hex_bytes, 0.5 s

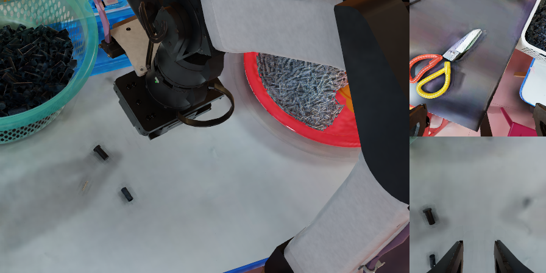R 50 712 483, -13 98 17, 81 0 58, 26. L -329 453 60, -35 88 32, 66 -1 75, 90. Camera 765, 13 83 54, 99 -15 0

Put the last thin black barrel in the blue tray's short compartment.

5AE5A988C83A86E774B72800800800800800800000
